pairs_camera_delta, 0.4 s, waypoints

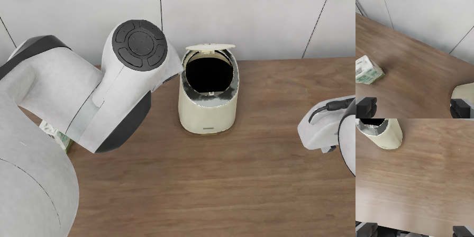R 262 30 592, 0 48 88, 98 -17 10, 78. L -104 -52 765, -21 13 97, 87 -43 25, 77. Camera 838, 0 -49 -87

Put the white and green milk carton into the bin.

L: position x=-111 y=+35 z=+41 rotation rx=+3.0 ry=-19.3 rz=-27.3 grip=+1
